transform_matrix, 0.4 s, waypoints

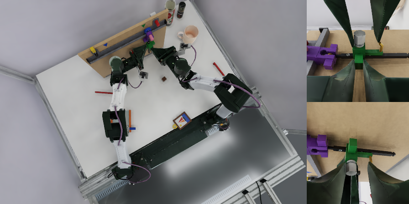R 485 -137 171, 100 8 -5, -3 -20 -98, 39. L 516 -97 180, -1 -100 0, 0 0 -100, 14. Camera 166 55 958, 10 -6 -99, -49 -87 1
right matrix: 0.088 -0.030 0.996 0.485 -0.976 -0.204 0.080 -0.137 0.201 -0.978 -0.047 0.171; gripper: 0.039
left matrix: -1.000 -0.003 -0.009 0.516 0.009 0.005 -1.000 -0.097 0.003 -1.000 -0.005 0.180; gripper: 0.014

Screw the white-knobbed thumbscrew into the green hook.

right matrix: 0.069 0.035 0.997 0.485 -0.801 -0.593 0.077 -0.131 0.594 -0.804 -0.013 0.181; gripper: 0.038
left gripper: 0.000
